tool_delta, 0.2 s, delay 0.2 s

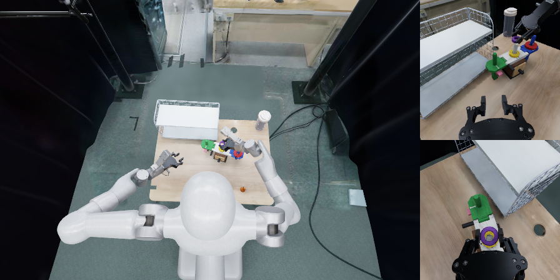R 71 1218 479, -57 72 39, 56 0 83, 35. L -188 1199 386, 64 47 60, 68 0 -73, 31. Camera 1415, -1 92 38, 100 1 0

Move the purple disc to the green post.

R557476556500501499465 L500500500500500500501
